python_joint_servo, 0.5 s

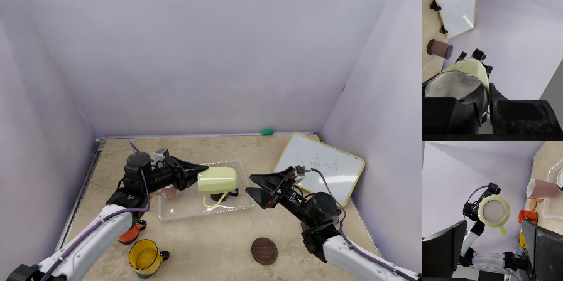R joints 14 70 26 53 -29 88, 312 -104 262, 71 69 12, 16 0 -99, 89. L joints -19 82 56 15 41 -101, 344 44 297, 50 -86 -14, 34 4 94, 6. Camera -50 45 837, 69 -4 -73, -5 -100 1
right.servo_j([0.250, 1.228, 0.448, 0.930, -0.509, 1.530])
right.gripper.move(0.089)
left.servo_j([-0.331, 1.427, 0.979, 0.261, 0.707, -1.758])
left.gripper.move(0.006)

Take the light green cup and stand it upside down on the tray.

right.servo_j([0.497, 1.353, 0.561, 0.913, -0.247, 1.483])
left.gripper.move(0.000)
